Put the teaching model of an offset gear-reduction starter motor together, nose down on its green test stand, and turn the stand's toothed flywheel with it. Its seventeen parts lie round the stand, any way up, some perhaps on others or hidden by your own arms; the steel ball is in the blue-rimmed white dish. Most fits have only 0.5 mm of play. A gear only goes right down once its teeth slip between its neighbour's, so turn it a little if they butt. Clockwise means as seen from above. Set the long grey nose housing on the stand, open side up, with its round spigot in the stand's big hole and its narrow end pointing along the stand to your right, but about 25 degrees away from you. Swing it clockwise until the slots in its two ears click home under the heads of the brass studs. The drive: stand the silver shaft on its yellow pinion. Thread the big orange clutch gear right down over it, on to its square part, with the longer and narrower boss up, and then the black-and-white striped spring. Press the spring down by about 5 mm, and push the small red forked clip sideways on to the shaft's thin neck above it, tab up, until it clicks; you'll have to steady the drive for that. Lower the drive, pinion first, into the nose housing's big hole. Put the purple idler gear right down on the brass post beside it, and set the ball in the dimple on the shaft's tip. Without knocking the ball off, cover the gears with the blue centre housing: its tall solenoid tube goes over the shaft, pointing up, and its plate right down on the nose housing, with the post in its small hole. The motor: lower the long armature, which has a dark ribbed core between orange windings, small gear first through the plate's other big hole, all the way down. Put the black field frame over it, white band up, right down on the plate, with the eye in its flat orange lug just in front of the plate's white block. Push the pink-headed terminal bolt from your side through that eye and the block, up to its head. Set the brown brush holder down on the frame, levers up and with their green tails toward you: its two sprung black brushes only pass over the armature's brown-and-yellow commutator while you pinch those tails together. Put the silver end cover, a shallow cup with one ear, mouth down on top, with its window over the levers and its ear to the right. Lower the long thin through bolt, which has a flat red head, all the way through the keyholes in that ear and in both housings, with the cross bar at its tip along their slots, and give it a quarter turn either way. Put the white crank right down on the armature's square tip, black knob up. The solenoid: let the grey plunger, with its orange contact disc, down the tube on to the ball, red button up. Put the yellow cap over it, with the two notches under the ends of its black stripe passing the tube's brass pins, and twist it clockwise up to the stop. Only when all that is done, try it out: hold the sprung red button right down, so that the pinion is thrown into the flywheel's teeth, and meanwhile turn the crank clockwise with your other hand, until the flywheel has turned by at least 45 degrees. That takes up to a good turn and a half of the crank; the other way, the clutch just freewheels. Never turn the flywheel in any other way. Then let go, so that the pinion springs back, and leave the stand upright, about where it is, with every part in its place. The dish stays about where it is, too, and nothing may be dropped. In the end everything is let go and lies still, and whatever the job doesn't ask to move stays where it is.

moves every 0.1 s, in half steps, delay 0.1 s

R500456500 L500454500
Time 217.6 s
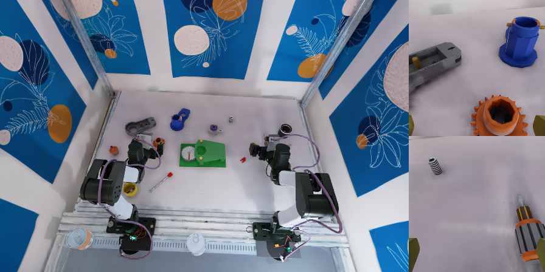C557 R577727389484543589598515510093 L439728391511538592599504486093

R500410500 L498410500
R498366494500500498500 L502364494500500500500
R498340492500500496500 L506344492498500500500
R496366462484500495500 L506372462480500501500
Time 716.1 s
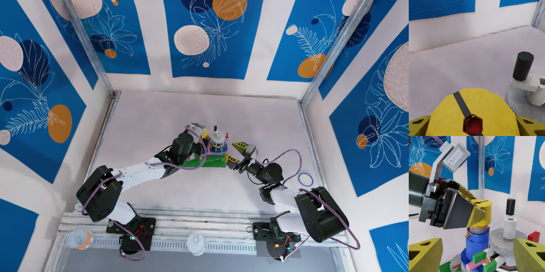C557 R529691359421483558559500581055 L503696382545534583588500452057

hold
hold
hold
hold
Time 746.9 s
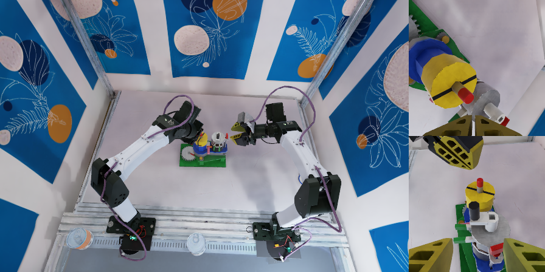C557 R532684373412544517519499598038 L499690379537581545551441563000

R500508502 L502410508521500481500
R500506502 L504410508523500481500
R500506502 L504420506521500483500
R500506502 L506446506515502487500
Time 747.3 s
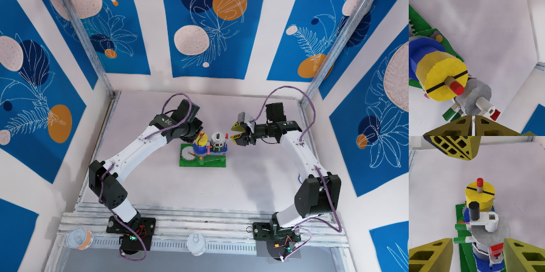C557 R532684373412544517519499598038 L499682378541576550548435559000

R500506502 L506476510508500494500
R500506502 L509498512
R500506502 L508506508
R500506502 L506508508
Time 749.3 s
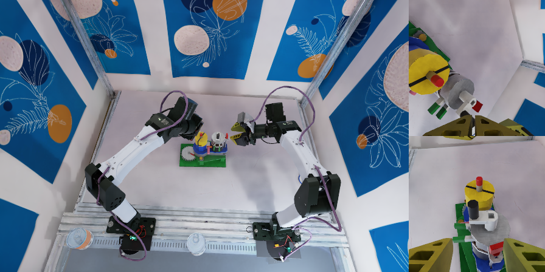C557 R532684373412544517519500598038 L500678379543573553546432557000

hold
hold
hold
hold
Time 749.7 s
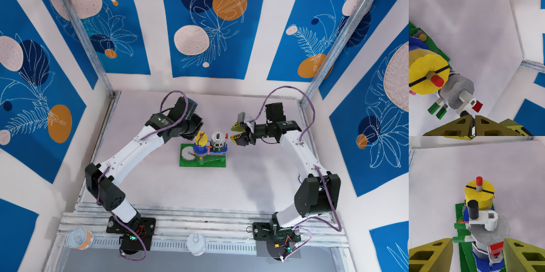C557 R532684373412544517519500598038 L500678379543573553546432557000

done
